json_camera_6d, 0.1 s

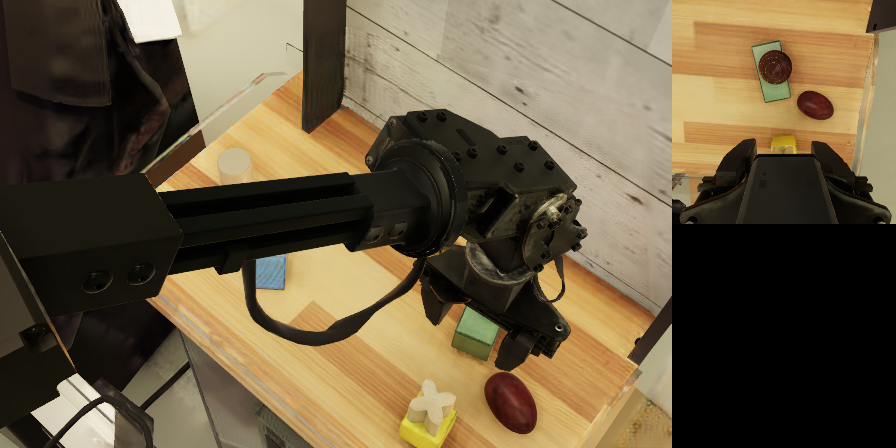R 89 65 531, 0 53 85, 80 51 -32, 42. Camera 587, 0 -54 -84
{"arm": {"position": [0.089, 0.065, 0.531], "rotation": [0.602, -0.680, 0.420, 0.799, 0.510, -0.319], "gripper": 0.042}}

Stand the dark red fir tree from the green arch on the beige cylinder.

{"arm": {"position": [0.099, 0.041, 0.537], "rotation": [0.615, -0.664, 0.425, 0.788, 0.522, -0.325], "gripper": 0.043}}
